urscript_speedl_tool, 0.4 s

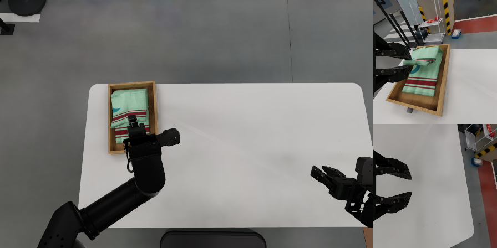R 477 976 93, -13 84 53, 99 17 -2, 35. L -202 959 264, -30 75 58, 6 62 -78, 12. Camera 1099, 0 97 26, 100 0 0

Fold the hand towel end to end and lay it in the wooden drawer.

speedl(in_tool([0.000, 0.000, 0.000, 0.00, 0.00, 0.00]), a=5) # right
rq_move(159) # right
speedl(in_tool([0.015, 0.123, 0.042, -0.26, 0.00, 0.07]), a=5) # left
rq_move(255) # left
